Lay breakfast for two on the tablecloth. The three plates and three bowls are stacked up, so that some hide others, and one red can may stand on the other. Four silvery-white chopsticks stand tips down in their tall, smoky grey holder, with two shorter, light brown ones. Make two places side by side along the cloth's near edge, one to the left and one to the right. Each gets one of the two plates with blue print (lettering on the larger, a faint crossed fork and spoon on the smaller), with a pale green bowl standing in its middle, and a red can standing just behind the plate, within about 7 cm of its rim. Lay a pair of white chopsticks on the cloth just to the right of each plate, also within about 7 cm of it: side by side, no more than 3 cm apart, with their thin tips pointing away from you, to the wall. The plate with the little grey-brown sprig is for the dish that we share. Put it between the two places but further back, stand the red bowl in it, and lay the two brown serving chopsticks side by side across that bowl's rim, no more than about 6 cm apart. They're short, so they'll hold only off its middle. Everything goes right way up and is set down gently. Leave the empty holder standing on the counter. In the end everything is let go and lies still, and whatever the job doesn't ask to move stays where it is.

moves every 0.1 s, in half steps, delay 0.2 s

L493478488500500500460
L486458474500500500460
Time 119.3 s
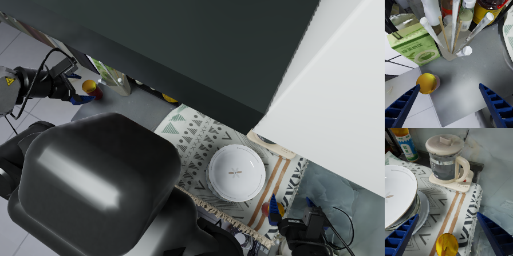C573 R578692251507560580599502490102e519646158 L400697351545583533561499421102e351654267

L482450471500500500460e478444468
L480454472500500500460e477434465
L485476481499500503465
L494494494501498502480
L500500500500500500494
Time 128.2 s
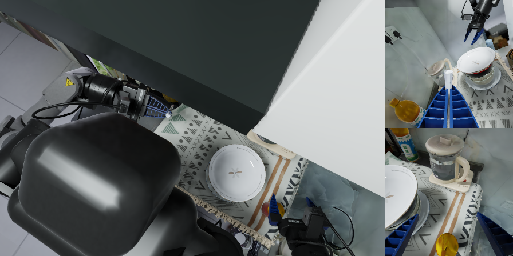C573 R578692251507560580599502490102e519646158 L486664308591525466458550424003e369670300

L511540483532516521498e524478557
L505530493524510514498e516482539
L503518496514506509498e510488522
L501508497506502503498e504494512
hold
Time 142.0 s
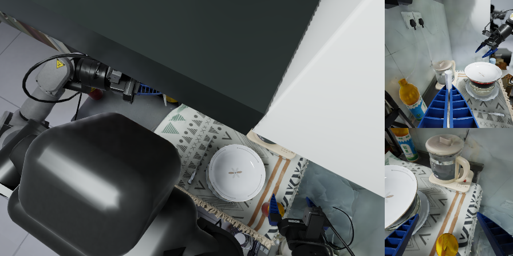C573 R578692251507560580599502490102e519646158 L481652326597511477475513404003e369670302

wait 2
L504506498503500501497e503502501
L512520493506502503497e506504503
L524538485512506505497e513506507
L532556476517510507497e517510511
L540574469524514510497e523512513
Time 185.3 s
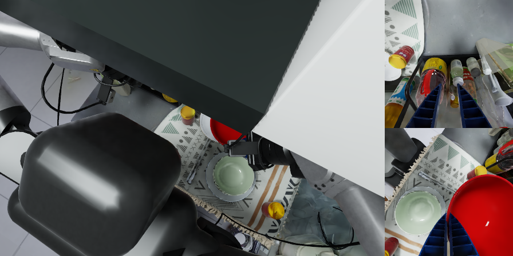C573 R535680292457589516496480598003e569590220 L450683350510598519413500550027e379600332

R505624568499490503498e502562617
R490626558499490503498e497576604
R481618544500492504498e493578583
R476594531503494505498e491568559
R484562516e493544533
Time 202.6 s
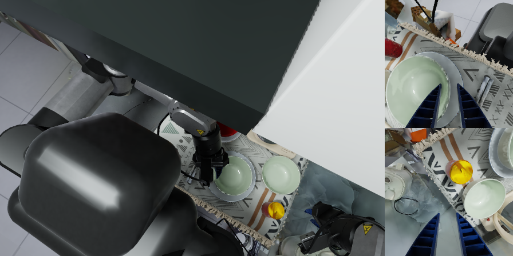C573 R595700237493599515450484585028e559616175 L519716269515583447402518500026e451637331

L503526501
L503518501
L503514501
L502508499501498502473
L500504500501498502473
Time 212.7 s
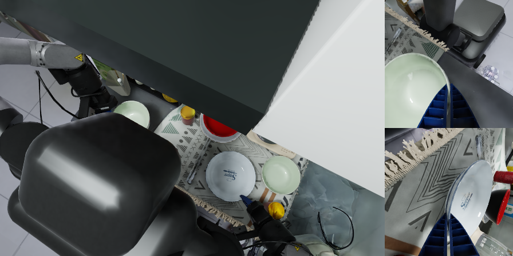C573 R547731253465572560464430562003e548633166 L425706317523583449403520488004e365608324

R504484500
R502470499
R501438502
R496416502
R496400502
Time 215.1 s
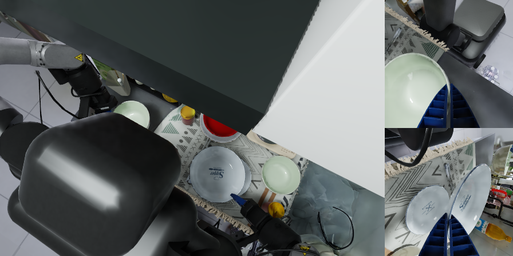C573 R529706255447565554451424543003e545623162 L425706317523583449403520488004e365608324

hold
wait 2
R500504500e500504500
R494514506498500501498e498520501
R485526510e496542505
R473536521497498504498e494562510
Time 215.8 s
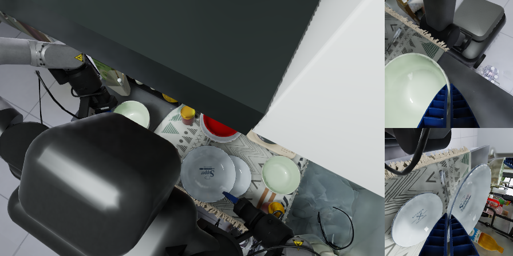C573 R527707256445565553450424541003e545630163 L425706317523583449403520488004e365608324

R463544533496496505498e494580519
R453548548499494503498e497592531
R442550561501492502498e496598543
R432548571498488501498e499600557
R427540583500486500498e503600573
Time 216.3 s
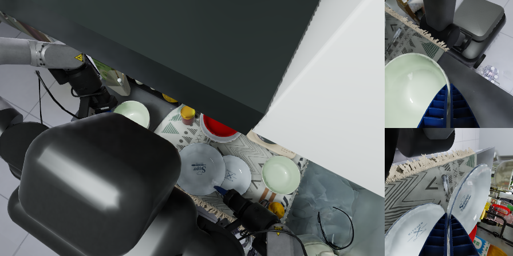C573 R518720264443566549449425542003e544647170 L425706317523583449403520488004e365608324

R425530588503484496498e503590580
R425522584503484494498e501578586
R429512579505484493498e502564583
R440506569505486493498e500548575
R454502554503490494498e500534559
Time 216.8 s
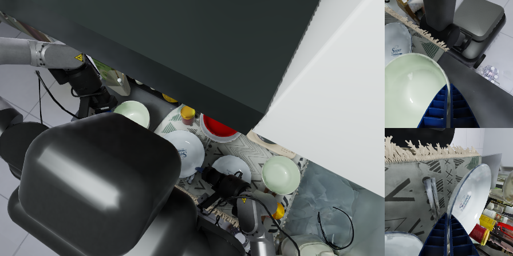C573 R500729283441569541441428536003e544667186 L425706317523583449403520488004e365608324

R471500534503494496498e499520537
R487498514e500508516
R497500504
hold
hold
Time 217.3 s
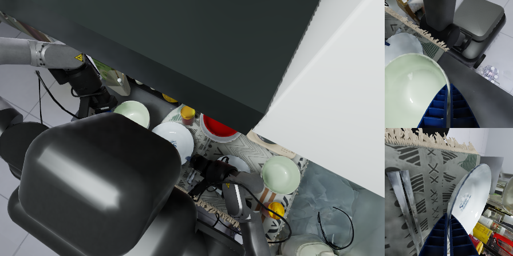C573 R494729291441571539437429532003e543673196 L425706317523583449403520488004e365608324

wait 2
R499510503
R500522500503500501498
R500522500
R498516496
R497512499
R499508498501500502520
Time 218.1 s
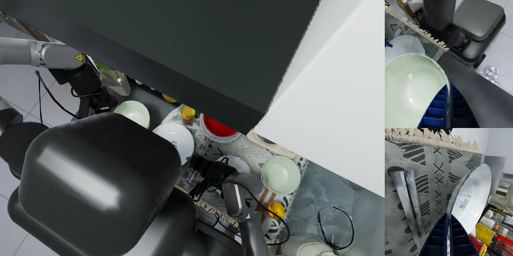C573 R494733291441570540437429531003e543674196 L425706317523583449403520488004e365608324

R499502498501500502520
R500504496498500501514
R503506496
R503506496
R503504496
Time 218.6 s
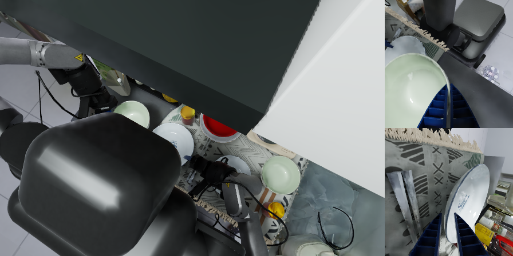C573 R494733291440569540438428530021e543673195 L425706317523583449403520488004e365608324

R501502497
R515488490
R528476480
R550460471
R563450466
R578444463
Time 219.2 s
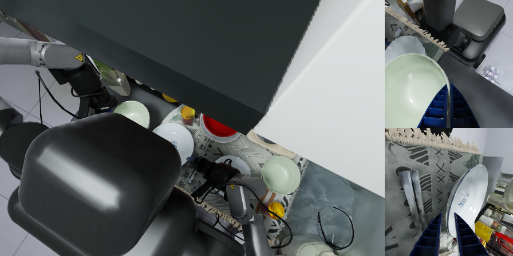C573 R499729288439569540438428531021e546669192 L425706317523583449403520488004e365608324

R585440459
R588440457
R589440459
R589440459
R591440458
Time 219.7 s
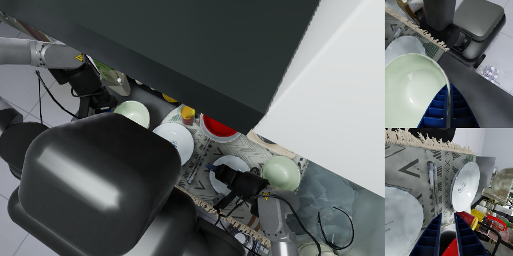C573 R518713278439568540438427530021e554655183 L425706317523583449403520488004e365608324

R589442459
R586444461
R570456469498502496505
R554468478499502498505e515446490
R526484488e512458493
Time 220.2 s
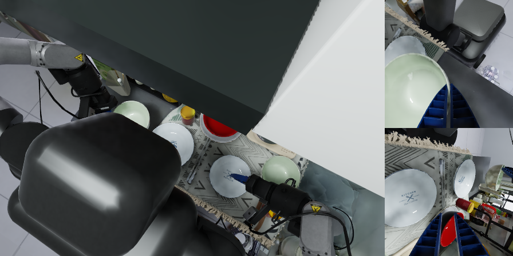C573 R539697268439569540437428530024e557642178 L425706317523583449403520488004e365608324

R512500493
hold
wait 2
R509502495499502498500e500492496
R528506485494506494500e501476493
R557512471488512491500e504454491
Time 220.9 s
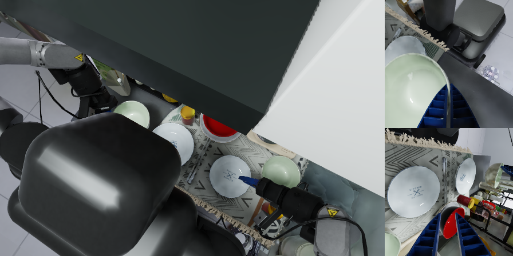C573 R542696267440570540437428531025e559635177 L425706317523583449403520488004e365608324

R585516459483516486500e511434494
R606518447480516479500e513418500
R620514440475516475500e517406511
R626510443474512473500e522402529
R626508452474508473500e527406549
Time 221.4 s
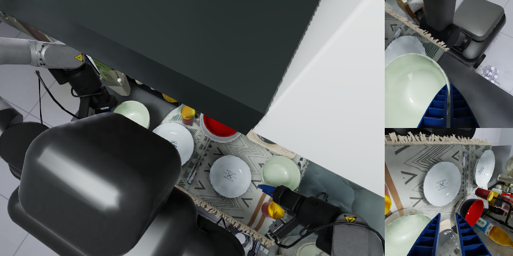C573 R564700257456583536433444548025e562620179 L425706317523583449403520488004e365608324

R622508466476504472500e529414566
R610512484477498474500e530430581
R592522502479494477500e532452592
R574534519482490480500e531474595
R552546529485488485500e528496594
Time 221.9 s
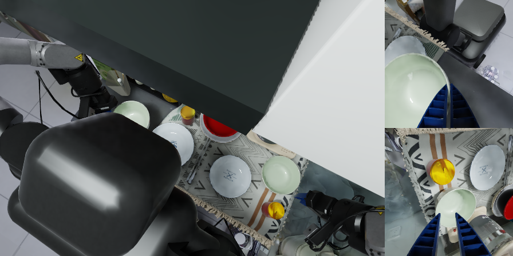C573 R595703252479596518422473557025e569602196 L425706317523583449403520488004e365608324

R532554535490486490500e524512587
R518558538492488493500e520524575
R504556532494490497500e515530562
R496548527497492499500e510526544
R496530514e505518527
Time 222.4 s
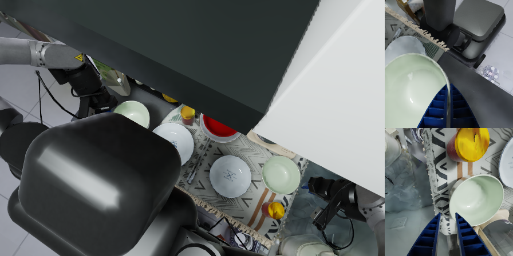C573 R601714261485598510416483551025e574602213 L425706317523583449403520488004e365608324

R497512504e501508511
hold
hold
hold
hold
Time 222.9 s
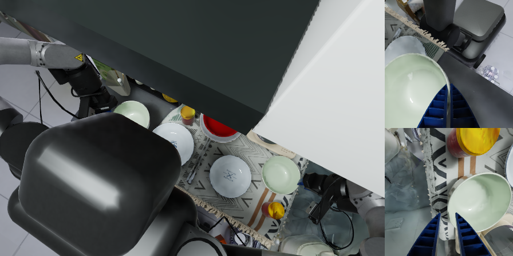C573 R601718262485599509415483549025e575605218 L425706317523583449403520488004e366608325

L506502499e502502504
L526510493501500502497e513510516
L553518485502500504497e531518531
L578522472502502504497e544528544
L594522460e556534549
L604516448e562538548
L604510439500504496497e564536543
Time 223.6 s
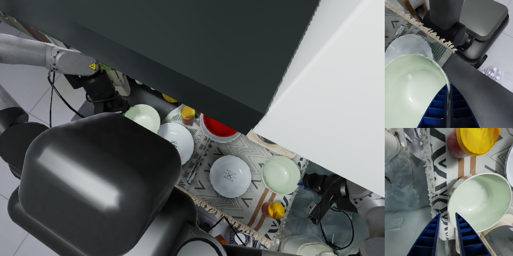C573 R601718262485599509415483549025e575605218 L439711313521584451402516487004e373613332

L594502438499504494497e559532534
L573496445499502494497e549524523
L547496465499502494497e530514513
L519498485e512506505
L505498497
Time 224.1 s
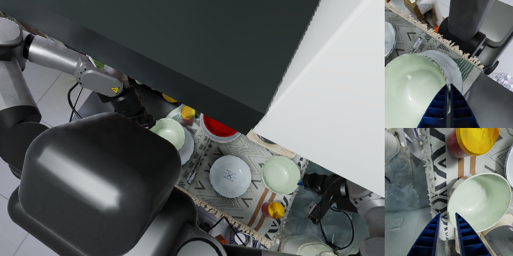C573 R600718262485599509415483549025e575605218 L460712299523583449403520488004e386620339

hold
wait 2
L503512501
L503524501
L499530498498500501497
L499520498
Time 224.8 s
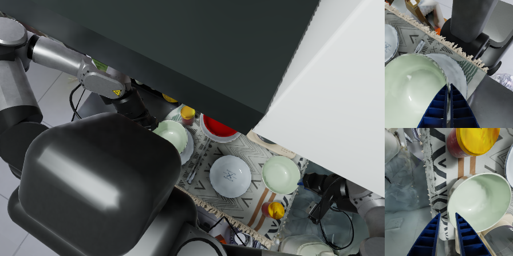C573 R600718262485599509415483549025e575605218 L460714299524583450403520488004e388622340

L500522500
L500526500498500501497
L499530498
L500524500
L500522500
